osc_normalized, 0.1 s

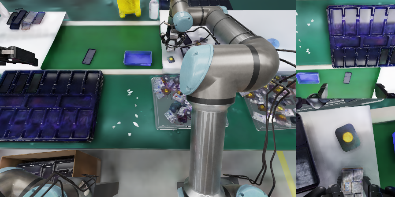R 784 -137 70, -1 0 -100, 14 99 0, 42. L 375 368 413, 45 1 -89, 1 100 2, 87. Camera 79 1 763, 46 0 -89, 0 -100 0

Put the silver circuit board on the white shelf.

[-0.006, 0.015, 0.077, 0.007, -0.018, 0.003, -0.26, 0.109, 0.007, -0.101, -0.004, -0.021, -0.017, -0.63]
